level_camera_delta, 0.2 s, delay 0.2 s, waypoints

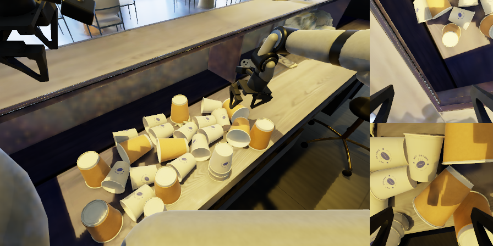R 207 427 505, -23 97 6, 94 21 26, 88. L -256 158 321, -10 98 19, 19 21 -96, 89. Base. Camera 574, 0 71 70, 100 0 0

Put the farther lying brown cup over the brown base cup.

R501501499500499498501 L500500500502500501500 B514486508
